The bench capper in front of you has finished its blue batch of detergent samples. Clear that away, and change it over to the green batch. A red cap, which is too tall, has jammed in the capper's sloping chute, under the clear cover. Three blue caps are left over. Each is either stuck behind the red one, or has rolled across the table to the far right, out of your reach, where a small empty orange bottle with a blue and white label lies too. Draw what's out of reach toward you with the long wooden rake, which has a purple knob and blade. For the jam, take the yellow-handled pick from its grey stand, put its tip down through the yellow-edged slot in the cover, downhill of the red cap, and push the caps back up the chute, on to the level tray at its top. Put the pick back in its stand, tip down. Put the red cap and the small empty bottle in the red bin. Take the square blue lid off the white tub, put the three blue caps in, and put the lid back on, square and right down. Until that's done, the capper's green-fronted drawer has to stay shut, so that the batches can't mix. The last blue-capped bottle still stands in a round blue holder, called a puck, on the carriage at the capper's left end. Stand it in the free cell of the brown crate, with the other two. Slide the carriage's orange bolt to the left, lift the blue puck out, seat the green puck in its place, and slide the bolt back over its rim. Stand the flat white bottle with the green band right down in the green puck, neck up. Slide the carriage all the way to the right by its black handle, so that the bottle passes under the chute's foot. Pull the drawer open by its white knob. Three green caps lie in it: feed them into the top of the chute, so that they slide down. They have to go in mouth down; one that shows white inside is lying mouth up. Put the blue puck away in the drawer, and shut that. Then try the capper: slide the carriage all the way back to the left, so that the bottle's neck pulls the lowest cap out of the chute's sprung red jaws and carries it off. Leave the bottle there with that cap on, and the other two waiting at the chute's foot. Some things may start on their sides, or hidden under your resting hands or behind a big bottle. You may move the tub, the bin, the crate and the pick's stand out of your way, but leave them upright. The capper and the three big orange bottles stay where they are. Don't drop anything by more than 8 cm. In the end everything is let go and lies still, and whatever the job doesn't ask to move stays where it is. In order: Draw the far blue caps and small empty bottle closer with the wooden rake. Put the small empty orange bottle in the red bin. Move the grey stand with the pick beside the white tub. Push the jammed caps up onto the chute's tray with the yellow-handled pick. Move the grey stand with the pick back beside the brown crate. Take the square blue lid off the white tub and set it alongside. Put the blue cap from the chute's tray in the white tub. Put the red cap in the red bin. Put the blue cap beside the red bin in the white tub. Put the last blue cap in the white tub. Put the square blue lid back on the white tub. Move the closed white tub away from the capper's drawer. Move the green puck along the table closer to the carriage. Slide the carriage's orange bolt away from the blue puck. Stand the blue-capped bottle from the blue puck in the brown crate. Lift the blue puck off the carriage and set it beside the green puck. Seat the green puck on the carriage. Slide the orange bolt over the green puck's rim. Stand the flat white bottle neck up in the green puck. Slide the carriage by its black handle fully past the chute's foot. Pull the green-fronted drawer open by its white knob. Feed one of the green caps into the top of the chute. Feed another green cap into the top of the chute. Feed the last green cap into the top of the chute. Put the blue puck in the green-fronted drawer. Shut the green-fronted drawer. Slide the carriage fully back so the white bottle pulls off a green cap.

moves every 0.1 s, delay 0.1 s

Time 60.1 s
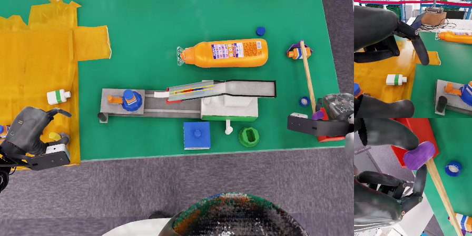C576 R605725306501600504500496600020e618680219 L426700295557579522489534407052e372668207

R499502459499503500500
R500501458499503500500
R499501458500503500500
R499502468
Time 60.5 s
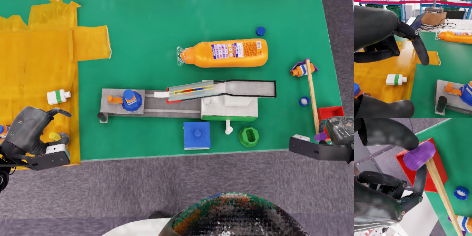C576 R605725290501600504504496600020e618680203 L426700295557579522489534407052e372668207

R499502476499502501500
R501500488
R500500496
hold
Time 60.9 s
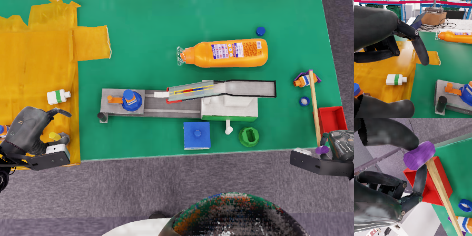C576 R605725283501600503506497600020e618678195 L426700295557579522489534407052e372668207

hold
R501493503
R501486506
R502473510
R503464512501498499500
